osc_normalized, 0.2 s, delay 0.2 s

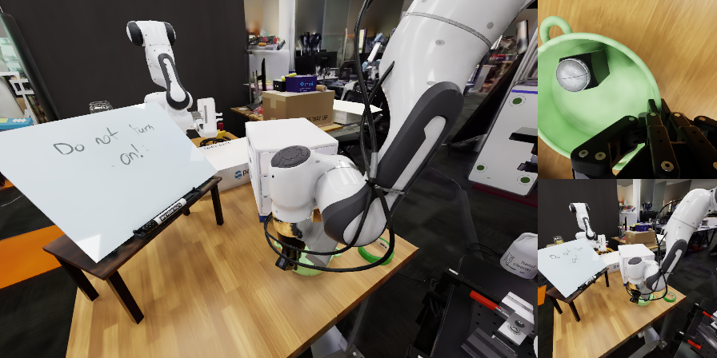R 502 140 46, 3 -14 -99, -16 98 -14, 8. Camera 272 450 532, 62 -60 -50, -70 -71 -2

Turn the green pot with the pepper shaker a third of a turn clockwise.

[-0.004, -0.001, 0.002, 0.000, 0.000, 0.000, 1.00]
